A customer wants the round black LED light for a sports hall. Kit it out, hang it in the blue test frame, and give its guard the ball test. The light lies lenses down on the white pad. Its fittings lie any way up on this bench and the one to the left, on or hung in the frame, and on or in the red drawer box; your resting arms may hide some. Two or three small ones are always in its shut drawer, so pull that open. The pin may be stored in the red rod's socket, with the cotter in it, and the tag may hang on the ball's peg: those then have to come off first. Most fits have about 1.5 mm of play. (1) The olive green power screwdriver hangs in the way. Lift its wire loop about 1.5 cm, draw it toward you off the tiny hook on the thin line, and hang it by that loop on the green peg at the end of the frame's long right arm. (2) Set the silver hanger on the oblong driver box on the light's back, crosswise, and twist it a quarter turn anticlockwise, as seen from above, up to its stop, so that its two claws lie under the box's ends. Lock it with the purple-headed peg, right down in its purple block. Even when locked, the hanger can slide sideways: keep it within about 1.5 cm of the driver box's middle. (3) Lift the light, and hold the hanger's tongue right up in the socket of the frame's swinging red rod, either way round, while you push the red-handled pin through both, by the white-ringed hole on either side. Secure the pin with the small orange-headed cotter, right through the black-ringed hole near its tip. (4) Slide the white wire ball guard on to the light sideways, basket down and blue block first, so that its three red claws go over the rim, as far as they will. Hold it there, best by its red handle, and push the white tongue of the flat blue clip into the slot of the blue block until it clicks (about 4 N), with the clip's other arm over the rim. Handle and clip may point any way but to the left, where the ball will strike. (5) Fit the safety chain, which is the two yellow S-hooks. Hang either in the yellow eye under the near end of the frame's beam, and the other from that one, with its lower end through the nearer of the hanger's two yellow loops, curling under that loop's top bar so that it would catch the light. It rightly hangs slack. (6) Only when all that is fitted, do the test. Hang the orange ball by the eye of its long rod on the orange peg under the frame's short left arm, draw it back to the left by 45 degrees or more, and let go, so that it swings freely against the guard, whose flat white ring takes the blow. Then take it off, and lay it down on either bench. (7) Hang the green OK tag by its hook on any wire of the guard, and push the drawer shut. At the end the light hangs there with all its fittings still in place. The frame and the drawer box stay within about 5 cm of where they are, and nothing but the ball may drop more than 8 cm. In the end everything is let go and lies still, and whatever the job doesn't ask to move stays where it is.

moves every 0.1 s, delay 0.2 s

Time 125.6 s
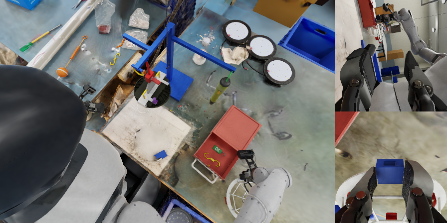C572 R597733237500600500600500508033e542650186 L412712325599490488489401492034e318667283

R502497501
R502497501
R502497501
R502497500
R501498500
hold
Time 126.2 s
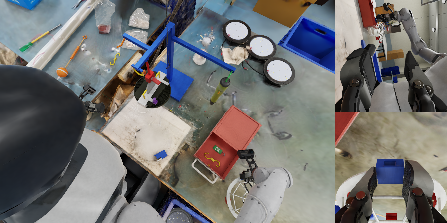C572 R597732238500600501600500507033e542650186 L412712325599490488489401492034e318667282

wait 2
R496496500501503501490 L505500497
R491492500502507502490 L511500494
R480482499505515503490 L525499486e511516479
R471475499508522504490 L535498481e517522472
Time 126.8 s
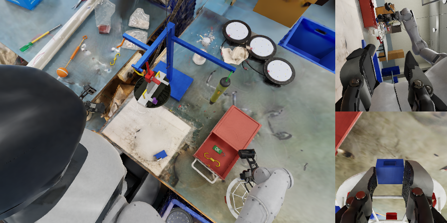C572 R596730238500600502600500504033e542648184 L413712324599491488490401492034e319668281

R462465496509529504490 L542495480500499497500
R456460495510534505490 L543495480
R453459496512533506490 L537496480
R453462496512532507490 L530496485
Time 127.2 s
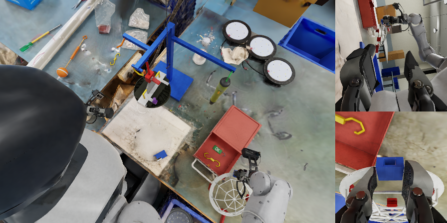C572 R582718241496598518594510466033e538637172 L427713316599491488490401493034e324674273

R454470502513529508490 L520497491e512510488
R455475510516526508490 L513496494e509507490
R456482518519522509490 L507497499
R457487524522520510490 L503498500
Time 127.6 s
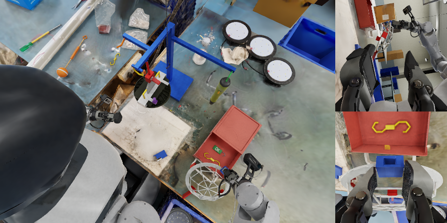C572 R563703245498591540567531432033e526618158 L437713310599490488489401493034e329679268

R457494531525517511490e484492490 L501498500
R457498536527514511490e495498497
R457506541527510511490
R456512545529508511490
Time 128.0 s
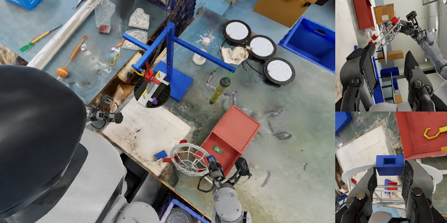C572 R547697259502571570541564435033e518614152 L438712310599490488489401493034e330680267

R454514550531506511490
R452517550531505512490
R457517546528504511490
R458518542524503510490
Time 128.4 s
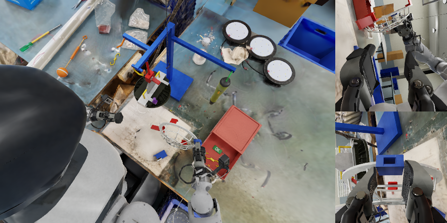C572 R533698278507533594526591467033e527625159 L438712310599489488488401493034e330680267

R466513535520502508490
R470511529516501507490
R481508519511501505490
R486505512507500504490e496525513
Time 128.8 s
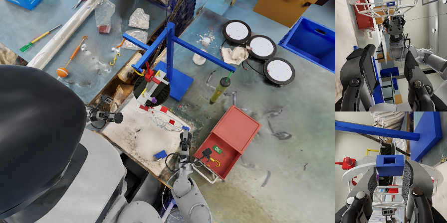C572 R520702294511500599515599498033e539648176 L439712310599489488488401493034e330680267

R494502506503500502490e496513503 Le502501496
R498502501 Le503501496
R499501500
hold
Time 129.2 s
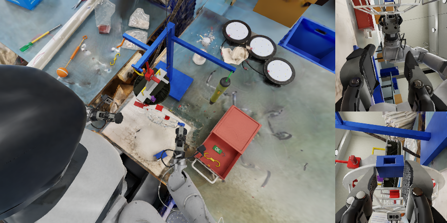C572 R516703298512492599512599507033e539657183 L439712310599489488488401493034e330680267

hold
hold
hold
hold
hold
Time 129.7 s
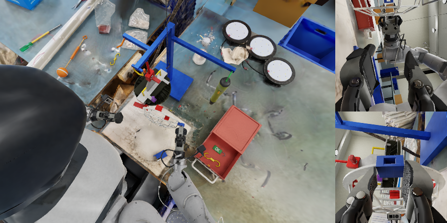C572 R516704298512492599512599507033e539657183 L439712310599489488488401493034e331680267

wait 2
R500500499500498500490
R499500499500496501490
R499500499499493500490
R500500498499491500490
R501500498499491500490
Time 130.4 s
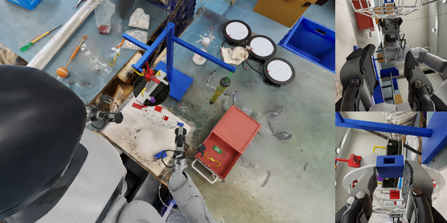C572 R515703298508492599510599507033e539657182 L439712310599489488488401493034e331680267

R501501498499492500490
R501500498499492500490
R501500497499491500490
R501500498500493500490
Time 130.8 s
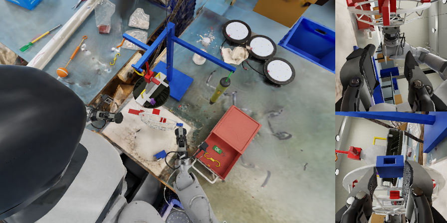C572 R514703298495493600508599507033e540654181 L439712310599489488488401493034e331680267

R501501498500495500490
R500501499
hold
hold
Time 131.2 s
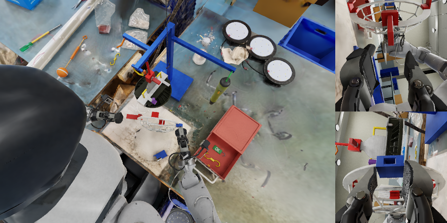C572 R514703297486493599507599507033e540652181 L439712310599489488488401493034e331680266

hold
hold
hold
hold
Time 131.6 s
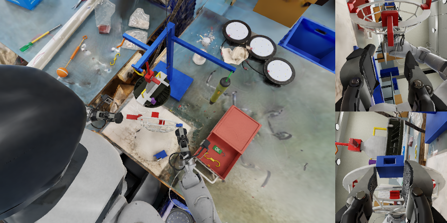C572 R514704297486494599507599507033e540652181 L439712310599489488488401493034e331680266

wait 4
L506500501
L512499501
L524496502500501500500
L533494501500503499500
L532493500
